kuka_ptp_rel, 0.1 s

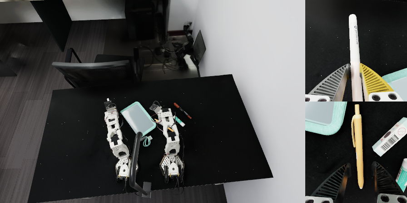R joints -8 8 8 72 -45, 214 -93 52, 4 0 -100, 76 -65 3, 25. L joints -26 5 29 5 -90, 289 201 74, 76 22 -61, 28 -96 -1, 11. Camera -181 -29 976, 50 0 -87, -3 -100 -2

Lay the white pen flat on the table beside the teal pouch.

R: PTP_REL {A1 0.19, A2 -0.07, A3 0.55, A4 -0.32, A5 0.50}
R: GRIP(25.3)
L: PTP_REL {A1 -3.79, A2 7.61, A3 -12.40, A4 6.49, A5 -8.14}
L: GRIP(0.0)
